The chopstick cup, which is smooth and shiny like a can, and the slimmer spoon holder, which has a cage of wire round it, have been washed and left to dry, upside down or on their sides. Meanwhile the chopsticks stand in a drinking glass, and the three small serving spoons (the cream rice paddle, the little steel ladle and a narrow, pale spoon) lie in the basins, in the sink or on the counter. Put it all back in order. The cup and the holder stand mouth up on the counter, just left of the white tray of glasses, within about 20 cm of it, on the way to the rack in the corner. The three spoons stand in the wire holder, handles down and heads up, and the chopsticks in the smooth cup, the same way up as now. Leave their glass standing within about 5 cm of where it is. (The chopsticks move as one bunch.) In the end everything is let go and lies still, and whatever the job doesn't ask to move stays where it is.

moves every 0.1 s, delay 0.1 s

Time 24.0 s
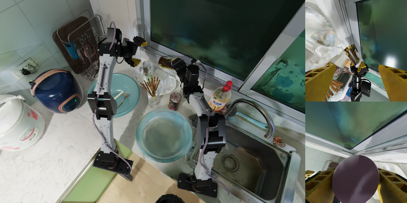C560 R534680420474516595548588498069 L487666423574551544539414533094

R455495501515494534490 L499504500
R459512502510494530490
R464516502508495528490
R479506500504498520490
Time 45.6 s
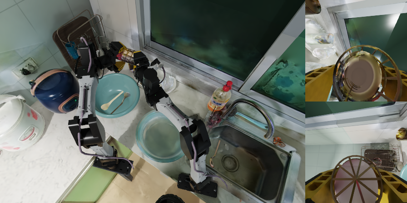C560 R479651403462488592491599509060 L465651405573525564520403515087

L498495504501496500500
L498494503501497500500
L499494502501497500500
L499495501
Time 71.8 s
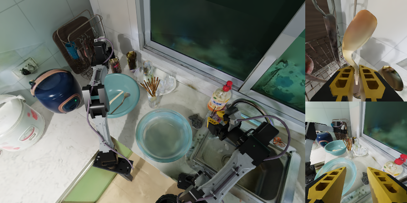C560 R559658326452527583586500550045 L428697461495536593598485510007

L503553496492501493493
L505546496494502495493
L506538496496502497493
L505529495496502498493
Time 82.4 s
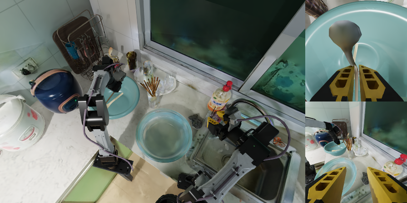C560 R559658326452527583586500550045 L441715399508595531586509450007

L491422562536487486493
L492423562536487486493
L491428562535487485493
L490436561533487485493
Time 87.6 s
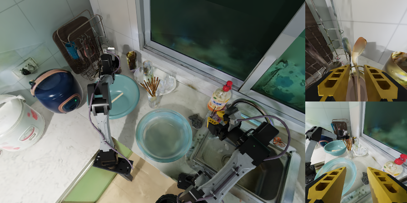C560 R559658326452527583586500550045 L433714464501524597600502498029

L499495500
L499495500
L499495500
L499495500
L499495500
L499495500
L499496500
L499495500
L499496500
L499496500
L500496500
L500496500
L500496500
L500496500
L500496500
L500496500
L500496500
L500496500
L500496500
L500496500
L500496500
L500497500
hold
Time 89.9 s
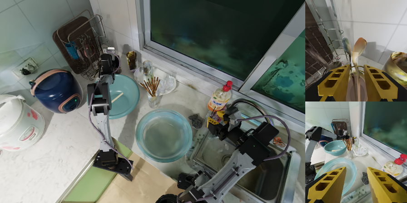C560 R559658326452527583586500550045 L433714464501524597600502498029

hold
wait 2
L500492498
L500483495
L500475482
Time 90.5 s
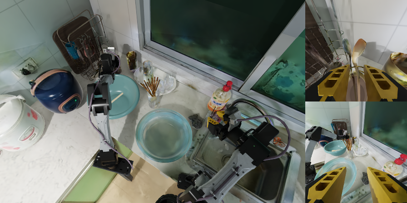C560 R559658326452527583586500550045 L433713464501524597600502498029

L499471471501499499500
L498476456498495495500
L497483447495491492500
L494495447492483486500
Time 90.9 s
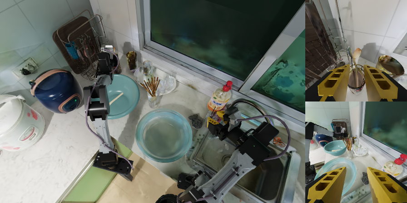C560 R559658326452527583586500550045 L434701453501523597600501499029

L491504450490476482500
L489515457488471478500
L490523461488469476500
L488526465489467475500
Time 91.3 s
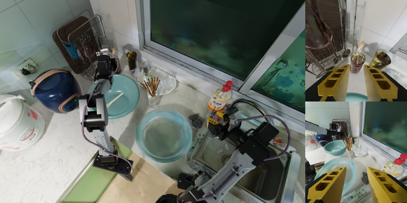C560 R559658326452527583586500550045 L433697437486535593597486520029

L487527465490465475500
L489527464491464476500
L490526464492464476500
L492527464493463477500
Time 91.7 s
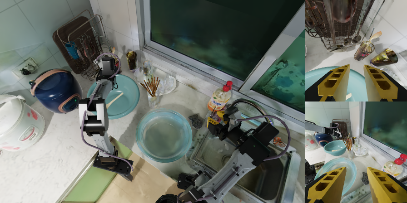C560 R559658326452527583586500550045 L432703425469554578581471552029

L493525465495463478500
L495524468496462478527
L496522471497462479527
L497523475498462480513
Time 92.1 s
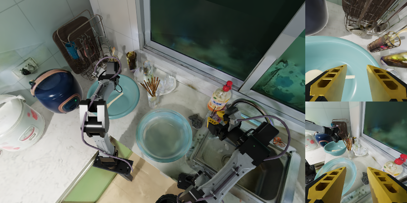C560 R559658326452527583586500550045 L432713411460573555551468580049

L499527477498462480500
L500536477495462481500
L501544477493463480500
L503549479492464480500
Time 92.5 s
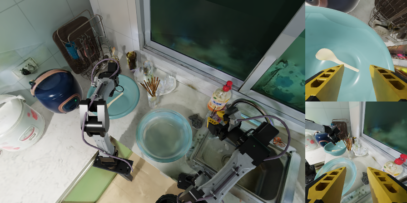C560 R559658326452527583586500550045 L431718401459584535514468594055

L505549478491465480500
L504544481491467482500
L503540483492470484500
L502530491495479489500
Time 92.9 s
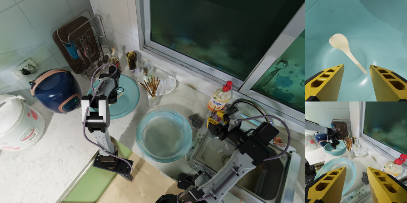C560 R559658326452527583586500550045 L433728394467593515479478595055

L501522496496487493500
L500518498496492497500
L499517498495495498500
L498517498495496499500
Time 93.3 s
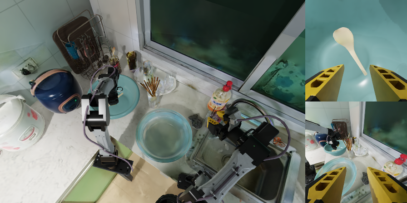C560 R559658326452527583586500550045 L433730393473595512466479592055

L497517498495497499500
L497514499496498500500
L498508499
L499502501
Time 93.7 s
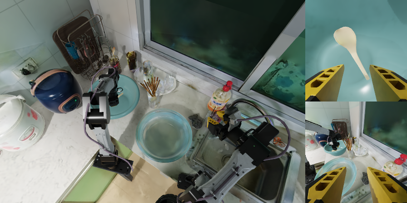C560 R559658326452527583586500550045 L433734393473596507463483592055

hold
hold
hold
hold
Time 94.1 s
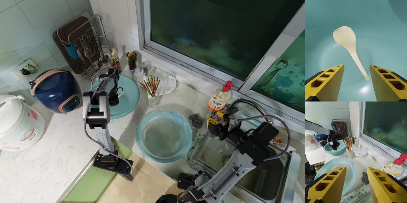C560 R559658326452527583586500550045 L433734393473596507463483591055

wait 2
L498502498495499500500
L498504497491499499500
L497507499490499499500
L496509500491499498500
L496514500494500498500
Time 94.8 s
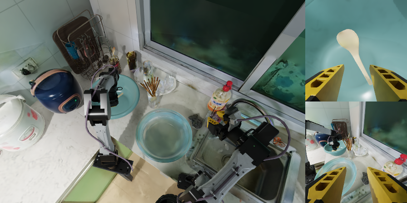C560 R559658326452527583586500550045 L432736392473596496462493592055

L496519499497500498500
L497519499
L499517497
L499518493497502499500
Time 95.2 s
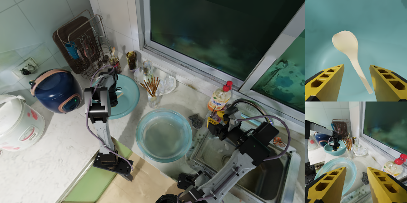C560 R559658326452527583586500550045 L430740393474596493460496592055

L500521491496502499500
L500518490496502499500
L501514490496502499500
L501509491497502499500
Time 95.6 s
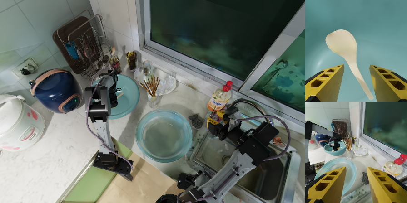C560 R559658326452527583586500550045 L429743393474596493460496592055

L501508492498501499500
L501508492
L502508492498501499500
L501508491498501499500
L501508491498501499500
L501505495
L500502498499500500500
L500502499499500500460
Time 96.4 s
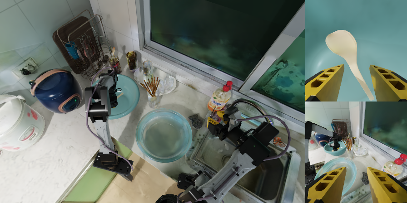C560 R559658326452527583586500550045 L429744393474596493461496592055

L500502499500500500460
L500502500500500500465
L500502499500500500483
L500501499500500500493
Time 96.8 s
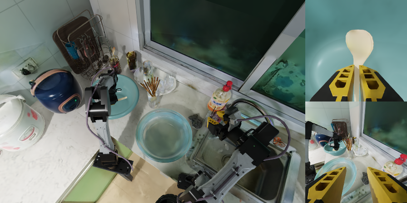C560 R559658326452527583586500550045 L429744393474596492461497592007

L500501499500500500493
L500502499500500500493
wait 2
L500501498
L500501498
L500501498
L500501498
L500501498
L500501498
L504492500
L508484501
L512471506
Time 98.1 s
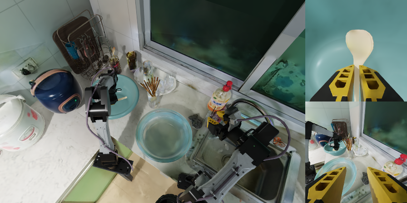C560 R559658326452527583586500550045 L429744392474596492461497592008

L515459512503501500493
L515444522508505502493
L514435522510509504493
L507426524514516508493
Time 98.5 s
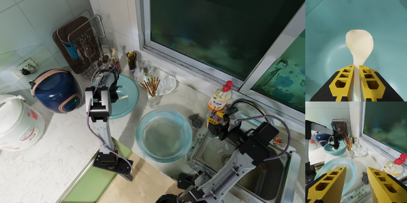C560 R559658326452527583586500550045 L432736392474596488462501593008

L500417526518522512493
L495416529520527515493
L493420531520530518493
L494430535519532520493
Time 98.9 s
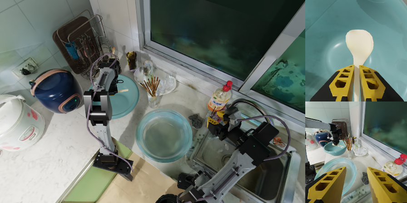C560 R559658326452527583586500550045 L433719398466594507481486597008

L495436537518533521493
L497440537516533522493
L498444534514532523493
L500451532512532524493
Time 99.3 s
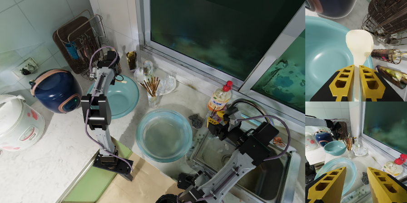C560 R559658326452527583586500550045 L432704413458581540515463592008

L501455532511532525493
L503457532511531525493
L503457531511531525493
L506459531511531525493
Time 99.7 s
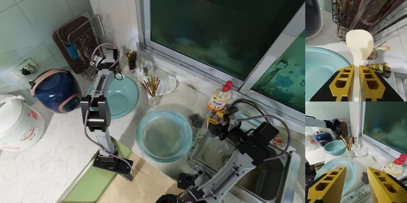C560 R559658326452527583586500550045 L432695427458563566549455574008

L506460531512531525493
L506464531512531525493
L508471532511531525493
L510481533511531525493
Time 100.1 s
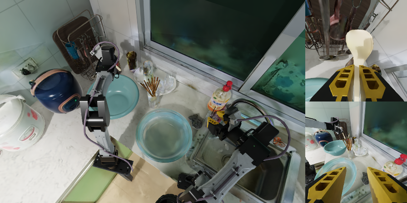C560 R559658326452527583586500550045 L431685438467539586577458548008

L513493535510531525493
L515504535509530526493
L517505534509531526493
L518500532511530525493
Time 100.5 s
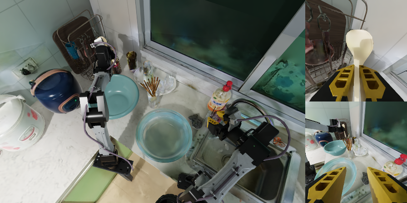C560 R559658326452527583586500550045 L431682450485518597594473520008

L518491531514530524493
L518480528517528522493
L518474523517525520493
L517474514513519515493
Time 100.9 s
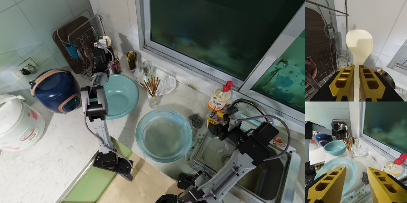C560 R559658326452527583586500550045 L431688459507507600599492494008

L515476507509513510493
L512476503507508506493
L508475503507505504493
L506476503506504502493
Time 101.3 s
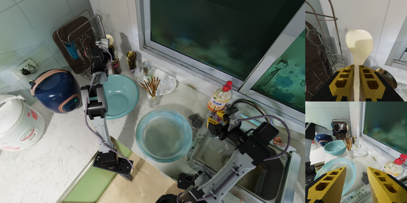C560 R559658326452527583586500550045 L433687461518503598598501482008

L505481502505503502493
L503490501
L501497500
hold
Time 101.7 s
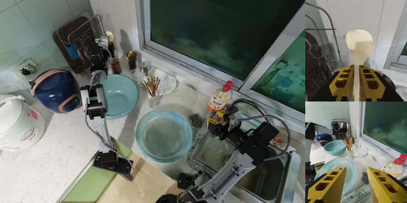C560 R559658326452527583586500550045 L435682462521498598598504479008

hold
hold
L500513501500499499493
L501526501
L501545502495499498493
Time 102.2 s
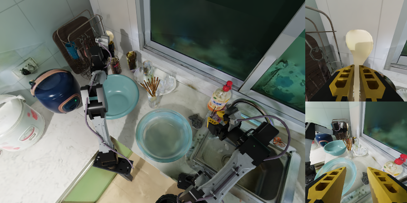C560 R559658326452527583586500550045 L435681462521495598598505479008

L502564501490499498493
L503572501486499499493
L504571500486499501493
L503558498488499501493
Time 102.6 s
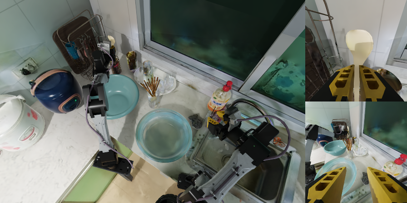C560 R559658326452527583586500550045 L435693463521499598598504479008

L502550497490499501493
L502544496492498501493
L502541496494498501493
L502535496494498500493
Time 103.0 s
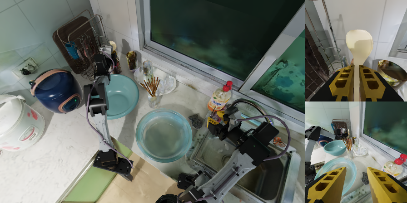C560 R559658326452527583586500550045 L434702463521504598598505479008

L502529496494498500493
L502524496495498500493
L502523496495498500493
L502523496495498500493
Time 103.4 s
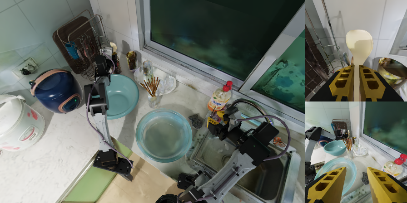C560 R559658326452527583586500550045 L434705463521504598598505479008

L502523496494498499493
L502519497495499499523
L503511498497500499523
L502506499498500500517
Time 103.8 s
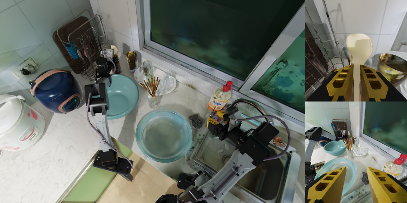C560 R559658326452527583586500550045 L435709463520508598598504480020

L501504499
L500502499
hold
hold
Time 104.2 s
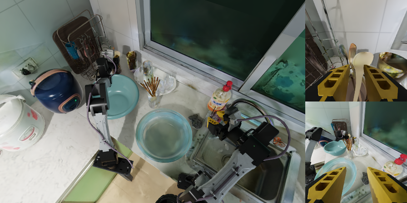C560 R559658326452527583586500550045 L435710462519509598598504480029

hold
hold
hold
L500498500
hold
L500498500
L500498500
L500498500
L500498500
L500498500
L500498500
L500498500
L500498500
L500498500
hold
L500498500
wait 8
L499490497
L499482494
L497474481
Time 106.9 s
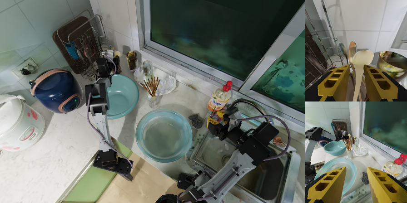C560 R559658326452527583586500550045 L435712462519511598598503480029

L496462468503501500500
L501454452505505500500
L503452441506508500500
L514461433504515500500
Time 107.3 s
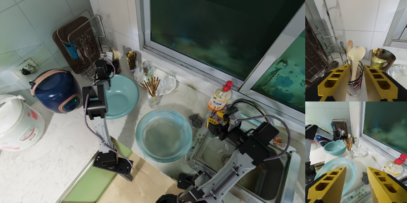C560 R559658326452527583586500550045 L436707451521513597598502478029

L526471430503520500500
L539481429503526500540
L546488428503530499540
L549492428503532499526
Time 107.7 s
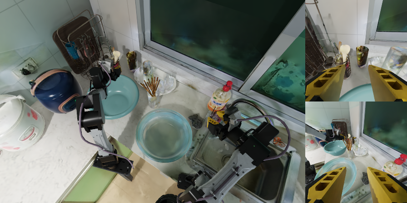C560 R559658326452527583586500550045 L443701428538512591592501461059

L551493427503533499508
L552492427503533499500
L554491427504533498500
L556491430504533498500
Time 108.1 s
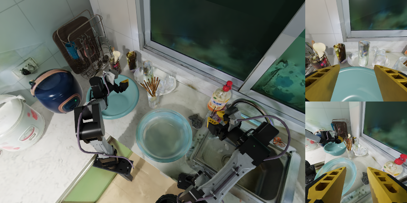C560 R559658326452527583586500550045 L456701406564511576577499436075

L559493432503533498500
L556491441503530498500
L551490448502526498500
L532492467502517498500
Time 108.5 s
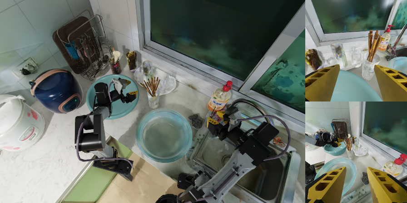C560 R559658326452527583586500550045 L473699386584508553553499415075

L516495481501510499500
L505498491500505499500
L504498493500503499500
L503498494
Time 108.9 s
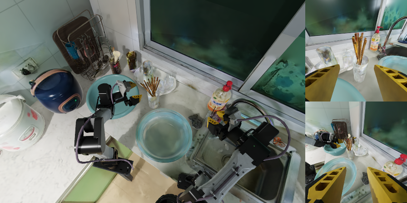C560 R559658326452527583586500550045 L478698381589507545545499411075

L503498494
L503497495
L502497497
L501498499
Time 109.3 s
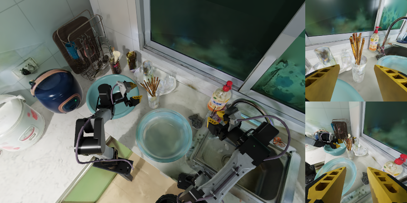C560 R559658326452527583586500550045 L479697380590507543543499410075

hold
hold
L511501505
L522502511
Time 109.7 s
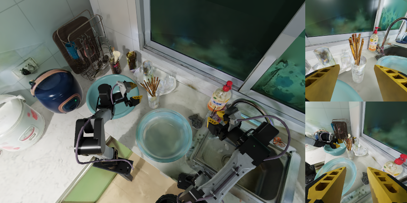C560 R559658326452527583586500550045 L480697380590506542543499410075

L529505517
L528508525497496501500
L527504530499494501500
L527499533501494500500
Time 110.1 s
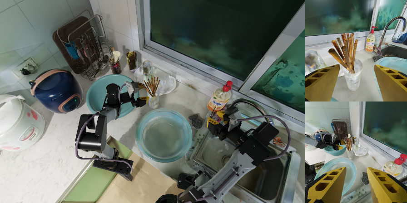C560 R559658326452527583586500550045 L490699380593507537538498407075

L516498528501494500500
L506499523500494500500
L499498518501494500500
L499497516501495500500
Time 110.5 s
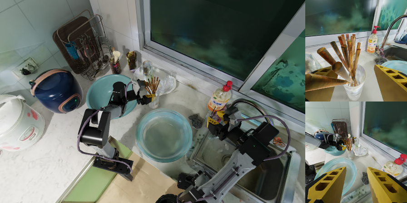C560 R559658326452527583586500550045 L496699383592507539539498408075

L499498515501496501500
L499498514501496501500
L499499511
L500501506
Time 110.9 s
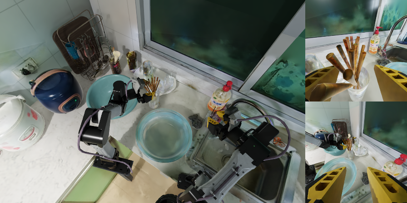C560 R559658326452527583586500550045 L496699386591506541542499409075

L500501503
hold
hold
hold
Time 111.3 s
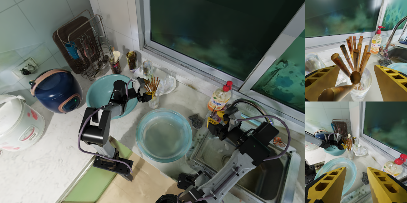C560 R559658326452527583586500550045 L496699387590507543543499410075

hold
hold
L500500500500501500460
L500500500500501500460
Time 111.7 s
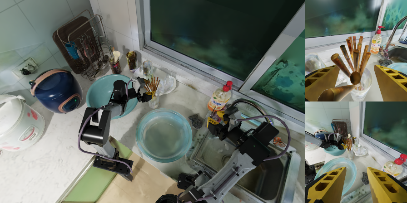C560 R559658326452527583586500550045 L496699387590507543543499410066

L500500500500501500460
L500501499500500500463
L500501500499500500469
L500501500499500500469
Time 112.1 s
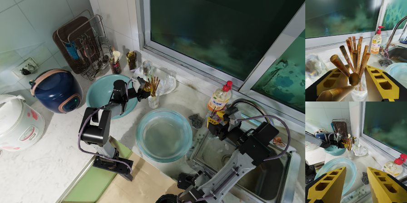C560 R559658326452527583586500550045 L496699388590507543543500410031

L500500500500500500469
L500500499
L500501499
L500501500
L500501499
L500493499
L499486499
L499476499
L499466497
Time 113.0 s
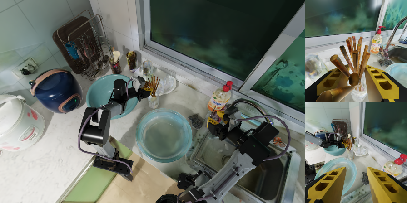C560 R559658326452527583586500550045 L496698388590509543543498410031

L499455498504500498490
L499445498507500498490
L499441498507500498490
L499441497507500498490
